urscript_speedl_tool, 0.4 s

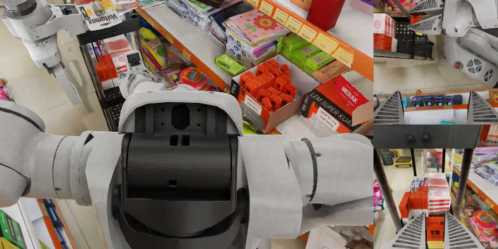R -193 642 728, -33 46 82, 93 0 37, 32. L -317 533 569, 0 99 16, 47 14 -87, 119. Camera 840, -1 78 63, 100 2 0

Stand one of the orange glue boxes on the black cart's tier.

speedl(in_tool([0.004, -0.030, 0.014, 0.04, -0.05, -0.03]), a=5) # right
rq_move(193) # right
speedl(in_tool([0.000, 0.000, 0.000, 0.00, 0.00, 0.00]), a=5) # left
rq_move(3) # left
